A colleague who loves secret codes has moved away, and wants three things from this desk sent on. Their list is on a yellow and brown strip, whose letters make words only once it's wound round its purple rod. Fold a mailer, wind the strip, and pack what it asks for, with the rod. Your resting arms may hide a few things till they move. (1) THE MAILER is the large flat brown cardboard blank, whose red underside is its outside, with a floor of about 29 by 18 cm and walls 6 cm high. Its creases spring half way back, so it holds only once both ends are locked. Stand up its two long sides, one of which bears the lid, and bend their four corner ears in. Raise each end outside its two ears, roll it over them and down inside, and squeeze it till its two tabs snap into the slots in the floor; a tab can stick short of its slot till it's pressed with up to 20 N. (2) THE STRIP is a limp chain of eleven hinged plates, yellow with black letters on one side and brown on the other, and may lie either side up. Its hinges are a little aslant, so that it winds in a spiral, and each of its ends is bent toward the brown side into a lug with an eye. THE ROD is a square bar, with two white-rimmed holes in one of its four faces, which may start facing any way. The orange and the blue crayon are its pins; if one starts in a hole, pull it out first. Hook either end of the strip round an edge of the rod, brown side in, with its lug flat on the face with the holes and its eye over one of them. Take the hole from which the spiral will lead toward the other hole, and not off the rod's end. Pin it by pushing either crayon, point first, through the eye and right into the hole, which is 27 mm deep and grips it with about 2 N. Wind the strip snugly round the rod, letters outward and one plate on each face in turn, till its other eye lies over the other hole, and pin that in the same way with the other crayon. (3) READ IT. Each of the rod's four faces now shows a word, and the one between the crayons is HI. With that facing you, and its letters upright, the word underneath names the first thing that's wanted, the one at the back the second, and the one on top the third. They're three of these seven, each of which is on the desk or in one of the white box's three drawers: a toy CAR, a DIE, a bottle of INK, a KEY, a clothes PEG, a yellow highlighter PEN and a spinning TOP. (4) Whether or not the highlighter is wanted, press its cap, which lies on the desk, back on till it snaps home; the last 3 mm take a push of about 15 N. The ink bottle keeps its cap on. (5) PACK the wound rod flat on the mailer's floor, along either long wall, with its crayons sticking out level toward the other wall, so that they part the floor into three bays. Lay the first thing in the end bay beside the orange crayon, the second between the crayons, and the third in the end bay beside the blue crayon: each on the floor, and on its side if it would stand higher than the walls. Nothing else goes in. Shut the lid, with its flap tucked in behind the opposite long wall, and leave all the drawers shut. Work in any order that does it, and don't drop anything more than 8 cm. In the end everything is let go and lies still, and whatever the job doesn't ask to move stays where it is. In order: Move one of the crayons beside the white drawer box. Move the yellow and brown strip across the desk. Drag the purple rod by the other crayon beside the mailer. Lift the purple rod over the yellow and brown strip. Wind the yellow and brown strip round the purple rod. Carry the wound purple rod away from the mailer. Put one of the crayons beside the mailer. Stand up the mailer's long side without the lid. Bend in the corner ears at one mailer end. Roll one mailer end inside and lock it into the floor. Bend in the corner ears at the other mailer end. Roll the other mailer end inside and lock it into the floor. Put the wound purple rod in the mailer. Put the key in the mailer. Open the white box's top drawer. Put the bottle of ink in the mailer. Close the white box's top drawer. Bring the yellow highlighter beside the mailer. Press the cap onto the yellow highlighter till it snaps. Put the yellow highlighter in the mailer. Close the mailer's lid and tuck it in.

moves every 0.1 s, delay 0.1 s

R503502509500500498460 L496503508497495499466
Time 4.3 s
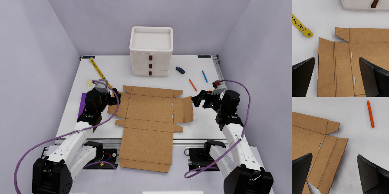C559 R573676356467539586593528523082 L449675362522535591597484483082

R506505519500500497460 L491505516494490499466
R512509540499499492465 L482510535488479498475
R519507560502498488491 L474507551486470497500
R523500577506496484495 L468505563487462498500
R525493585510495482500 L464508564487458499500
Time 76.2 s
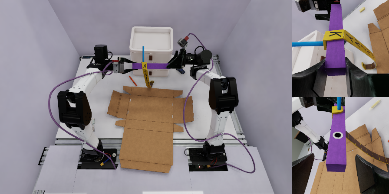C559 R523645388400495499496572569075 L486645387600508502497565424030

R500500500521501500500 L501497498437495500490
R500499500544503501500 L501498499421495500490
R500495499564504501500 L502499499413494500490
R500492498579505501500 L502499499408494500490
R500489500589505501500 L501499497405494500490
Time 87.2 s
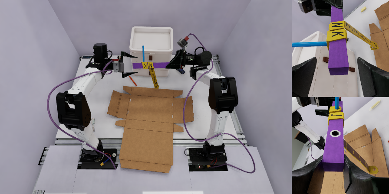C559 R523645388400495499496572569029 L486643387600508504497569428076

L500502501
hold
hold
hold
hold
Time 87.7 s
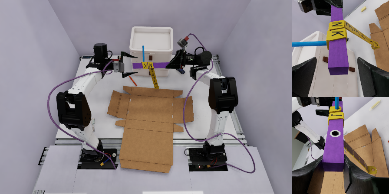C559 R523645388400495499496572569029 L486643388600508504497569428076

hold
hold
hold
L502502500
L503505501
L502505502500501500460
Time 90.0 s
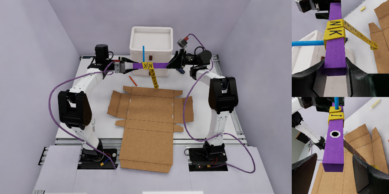C559 R523646388400495499496574568068 L487646388600508503497569427031

R500497499502500500507 L500496500
R500497499 L500496500
R500497499 L500496500
R500497499 L500496500
R500497499 L500495500
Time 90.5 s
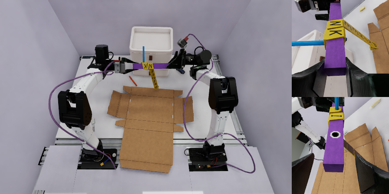C559 R523646388400495499496573568075 L487646388600508503497568427031

R500498499 L500495501
L500495500
L500495500491499499490
L500495499481499499490
R501502501510501501500 L500494499458497499490
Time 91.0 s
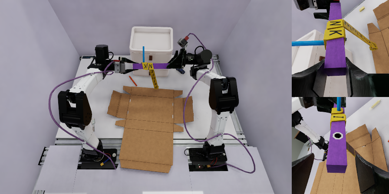C559 R523645388400495499496572569075 L487646388600508503497566425030

R500501501520502501500 L500493498439496499490
R500501500544503501500 L500497499422495499490
R500501500563504501500 L499506497411495499490
R500498501578505501500 L500511497404495499490
R500498503586506501500 L499510496401495499490
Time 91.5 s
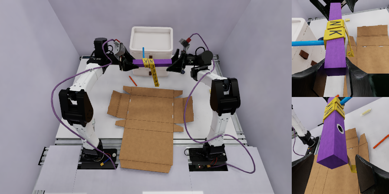C559 R524645387400495499497542591075 L488642387600508502502506400030

R500500505590506501500 L498505497401495499490
R499503507591506501500 L497501498400495499490
R498504508592506502500 L496499499399494499490
R498504507594506502500 L495499500399494499490
R497501506595506502500 L494499501399494498490
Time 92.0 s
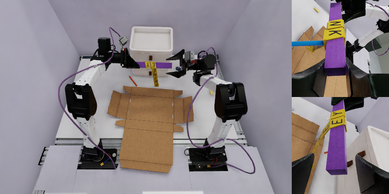C559 R525645387400495499503437578075 L489643386600509500508411456030

R497497504596506502500 L494498502400494498490
R497493503596506502500 L494500503407494498490
R497493502597506502500 L495503503413495498490
R497496502589506502500 L495502504431496498490
R497502503580505502500 L494499503450497498490
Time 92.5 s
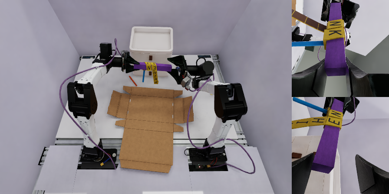C559 R525642386400495498505402483075 L488642386600508499507415552030

R497506504563505502500 L495497502470499498490
R498506505547504502500 L496499499481500498490
R498505506528503502500 L496497498491500498490
R498506507515503502500 L496498497495500499490
R498507509507502502500 L496498497
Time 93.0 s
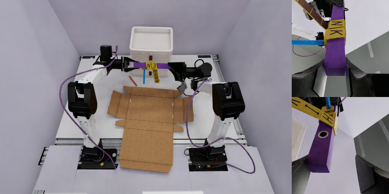C559 R524642385400496497506426433075 L488642388600507499505430572030

R498506509504502502500 L496496497
R498507510502502502500 L496497497
R498507510 L496497497
R498507509 L496497497
R498504506 L498496497
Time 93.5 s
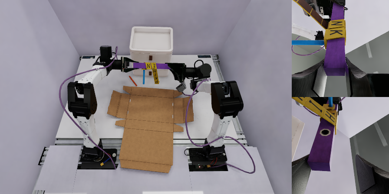C559 R524643386400495497506429430075 L488643388600507500505431573030

R498500503 L499496497
R499498501 L500498498
hold
hold
hold
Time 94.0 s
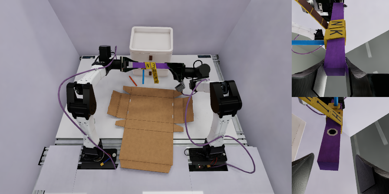C559 R524644387400494499506429430075 L487641387600506499505432573030

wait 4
R498503501
R497504502
R497504502499500499460
R498504502499500500460
R499503502499500500460
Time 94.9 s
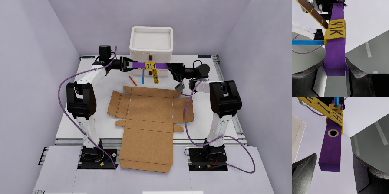C559 R523644387400494498506429430051 L487641387600506499505432573030

R500501501499500500462
R500501501500500500467
R500500501500500500471 L501502502
R500500501500500500471 L501501502
R500500501500500500471 L501501502
L501501502
L501501502
L501501502
L501501502
L501501501
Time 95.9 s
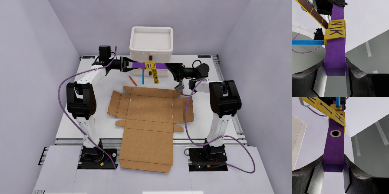C559 R523645387400494498506429430029 L487641387600506499505432573030

L501501501
L501502501500500500540
L501501501500500500540
L501502501500500500540
L501502501500500500511
R500498499 L501502501500500500507
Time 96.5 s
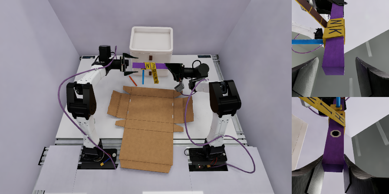C559 R523645388400494498506428431029 L487641387600506499505431572070

L500502501
L500502501
L500502501
L500502501
L500502501
hold
